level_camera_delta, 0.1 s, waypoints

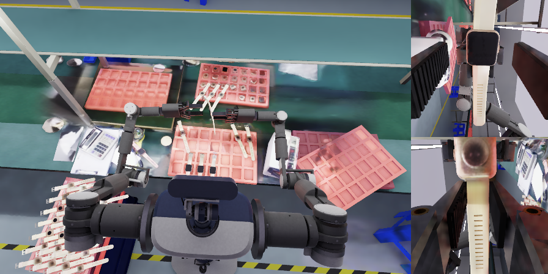R 45 977 648, -100 0 1, 0 100 1, 20. L -26 977 685, 100 0 4, 0 -100 -1, 55. Camera 1280, 0 88 48, 100 0 0

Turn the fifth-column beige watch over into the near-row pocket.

R500501500499500499496 L533497497505500501501
